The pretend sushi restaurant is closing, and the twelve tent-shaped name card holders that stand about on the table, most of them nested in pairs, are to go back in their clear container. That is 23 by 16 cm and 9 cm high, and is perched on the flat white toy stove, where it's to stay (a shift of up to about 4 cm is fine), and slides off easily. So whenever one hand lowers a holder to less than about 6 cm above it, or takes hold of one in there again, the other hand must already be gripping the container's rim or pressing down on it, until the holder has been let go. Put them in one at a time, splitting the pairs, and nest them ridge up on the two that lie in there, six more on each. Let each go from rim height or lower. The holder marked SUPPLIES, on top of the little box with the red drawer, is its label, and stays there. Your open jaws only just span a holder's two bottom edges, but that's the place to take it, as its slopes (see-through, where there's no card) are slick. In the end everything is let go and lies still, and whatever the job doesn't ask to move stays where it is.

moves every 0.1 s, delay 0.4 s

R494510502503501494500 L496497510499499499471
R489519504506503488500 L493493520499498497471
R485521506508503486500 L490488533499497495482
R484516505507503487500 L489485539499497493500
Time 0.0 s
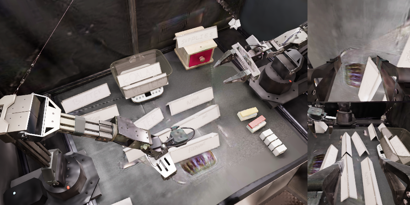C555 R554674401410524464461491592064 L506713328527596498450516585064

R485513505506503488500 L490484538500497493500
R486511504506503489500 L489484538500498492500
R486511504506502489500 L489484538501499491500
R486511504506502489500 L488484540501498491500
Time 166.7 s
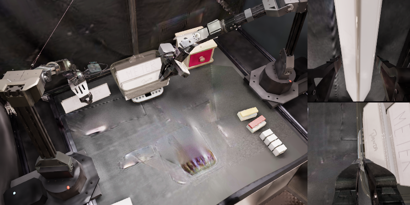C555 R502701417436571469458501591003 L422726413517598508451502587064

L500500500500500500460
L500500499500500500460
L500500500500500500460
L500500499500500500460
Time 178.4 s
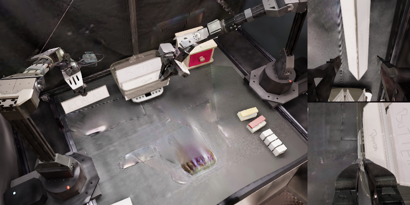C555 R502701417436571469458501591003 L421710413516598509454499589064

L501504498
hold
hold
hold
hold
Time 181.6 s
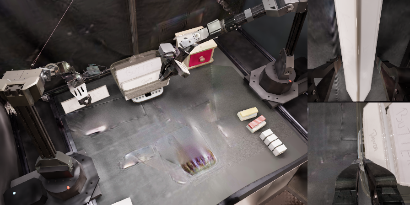C555 R502701417436571469458501591003 L421728412517598507452502587062

L499494500
L499487500
L499471500
L499455502
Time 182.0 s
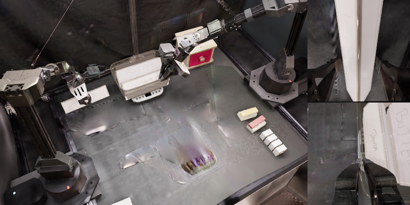C555 R502701417436571469458501591003 L421728412517598507452502587062

L501438507
L502429508
L511427510502501500490
L519428512501502499490
L530445514
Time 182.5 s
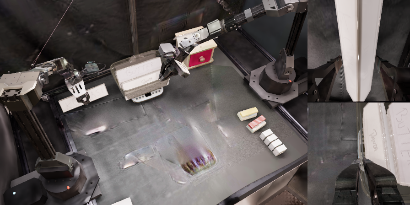C555 R502701417436571469458501591003 L421718410516599504452504587062

L536461515502502500490
L539471515502503500490
L527481511
L527490512501501499490
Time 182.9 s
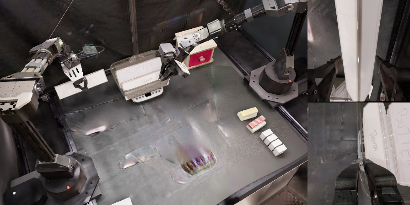C555 R502701417436571469458501591003 L424699412517598503452506588062

L532496514500500499490
L540498516
L532497512
L533495512501502499490
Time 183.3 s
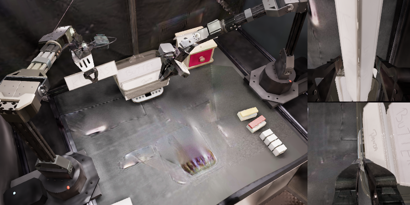C555 R502701417436571469458501591003 L436692415518598502455506589062

L536494514
L542493515501502499490
L534492511
L533491510
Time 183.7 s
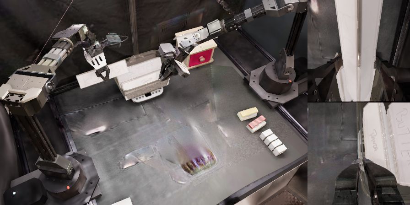C555 R502701417436571469458501591003 L447693418518598500455509589062

L536488513501500499490
L543487513
L534488509501502498490
L534490508502501498490
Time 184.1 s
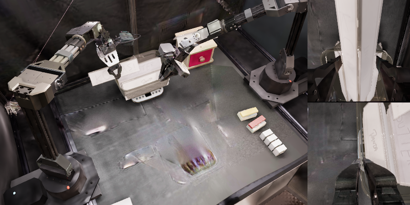C555 R502701417436571469458501591003 L457694421518598498457510590062

L537492509
L543494510
L534493506503501499490
L525501501503501499490
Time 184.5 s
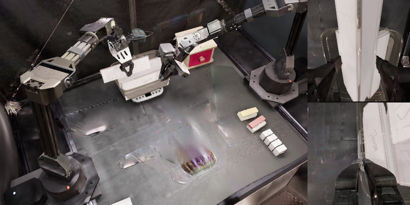C555 R502701417436571469458501591003 L468693424519598496458511590062

L517507500
L515511499
L513512496
L512508496
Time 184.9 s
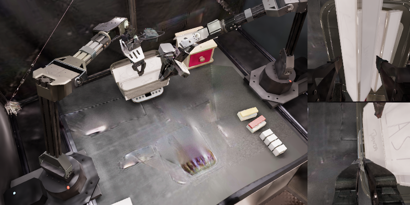C555 R502701417436571469458501591003 L480694425519598496458512590062

L508506496
L506505497
L505504497
L505503497
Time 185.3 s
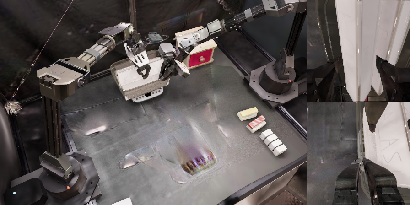C555 R502701417436571469458501591003 L483699425520598498458511590062

L505503497
L505502497
L505502498
L505499498
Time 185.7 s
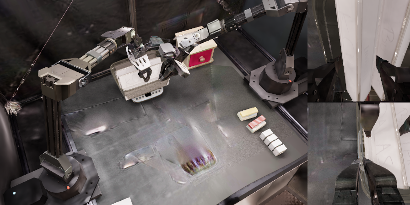C555 R502701417436571469458501591003 L484703424520598498458511590062

L504496499
L505496499
L504495500
L504495499
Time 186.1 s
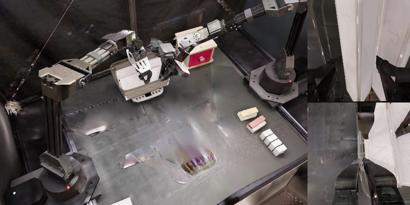C555 R502701417436571469458501591003 L485705423519598498458510590062

L503495500
L503495500
L502495500
L502495500
L502496500
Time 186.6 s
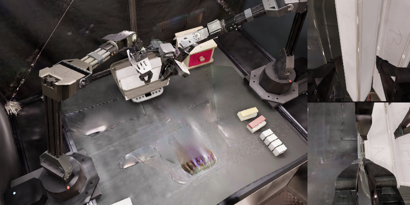C555 R502701417436571469458501591003 L485705423519598498458510590062

L502496500
L502496500
L501497500
L501497500
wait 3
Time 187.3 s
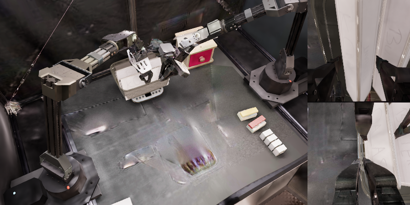C555 R502701417436571469458501591003 L485705423520598498457510590062

hold
L500500500500500500514
hold
hold
hold
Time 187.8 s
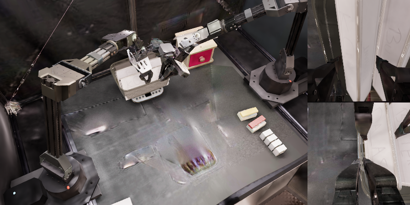C555 R502701417436571469458501591003 L485704423520598499457510590062

hold
hold
hold
hold
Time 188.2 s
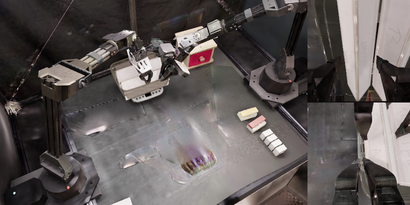C555 R502701417436571469458501591003 L485704423520598499458510590063

R500500500500500500532 L497489501
R500500500500500500532 L494478503
R500500500500500500522 L486468504
R500500500500500500505 L479464505
L475465505
R501492500 L467470503
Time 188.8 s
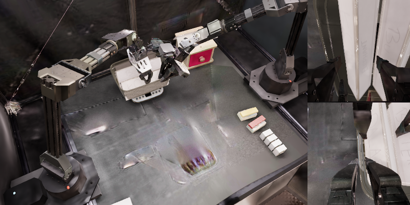C555 R502701417436571469458501591019 L485702422520598498458510590063

R501485501 L462476498
R501477502 L458481494502498501500
R503465504 L456490489501497502500
R505456505501499503500 L455496487501497503500
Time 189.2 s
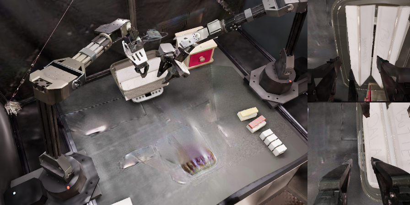C555 R502701417437571469458502591033 L480689421520598498459510590064

R507453506502499503500 L454500486502497503500
R503465505502499504500 L467503492501498502500
R512474508502499503500 L467505492501497502500
R522479513 L463507488500497503500
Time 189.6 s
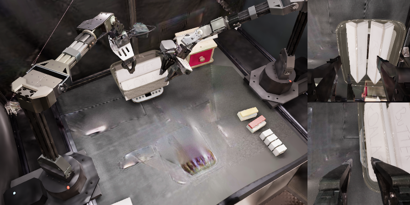C555 R505696417438572469458504591033 L469682418520598501458508590064

R531480515 L458506486501497503500
R533487517 L462506489501497503500
R531491513 L470507492500498502500
R526495510 L478509495
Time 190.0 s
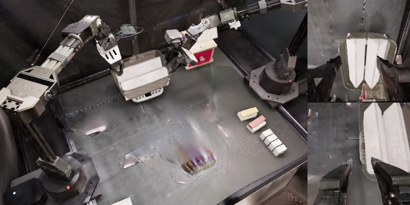C555 R510685420437571469458502591033 L458680412519598505456504590064

R521496508 L482509496
R516497506 L484510497498498502500
R513498505 L488510499498498502500
R510498504 L491510501498498502500
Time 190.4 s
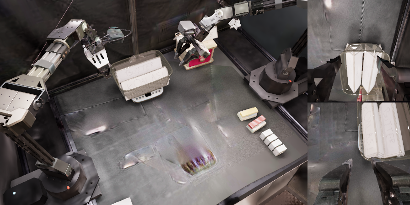C555 R520682425437571470458501591033 L449679409518598508454501589064

R508499503 L492510501
R507499503 L492511501
R507499503 L493510502
R506499503 L493510502
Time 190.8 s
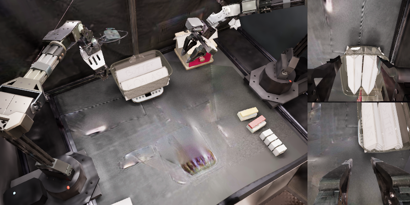C555 R526681427437571470458501591033 L447678408517598508454501589064

R506499504 L493509502
R504500502 L495508501
L498506500
L500503500
